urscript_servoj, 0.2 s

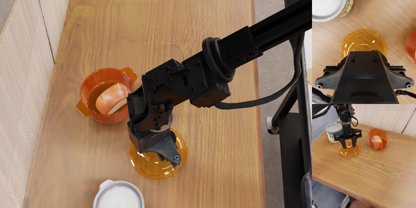R joints 16 19 15 -1 52 -24, 328 99 35, 1 1 -100, 64 -77 0, 23. Camera 299 299 566, 7 -45 -89, -99 -12 -1
servoj([0.2864, 0.3390, 0.2676, -0.0095, 0.9129, -0.4106])
rq_move(141)

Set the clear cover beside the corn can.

servoj([0.2906, 0.3499, 0.2784, -0.0091, 0.9000, -0.4201])
rq_move(163)
